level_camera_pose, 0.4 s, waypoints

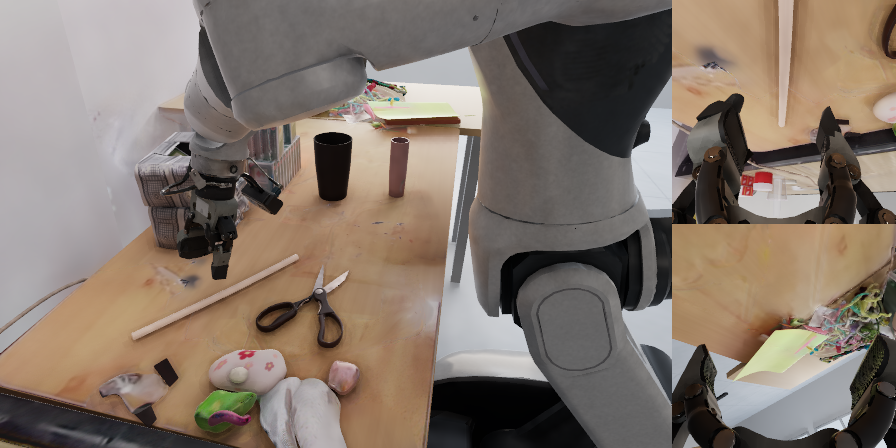R 20 225 1185, -12 92 39, -67 -36 65, 116. L -194 409 587, -18 97 -15, 70 2 -71, 56. Camera 484, 0 50 87, 100 -1 0
R505556546488592539433464565116 L452602397482597485570502429056

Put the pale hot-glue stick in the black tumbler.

R506558558481592535446461574116 L451603397481597482567500426056
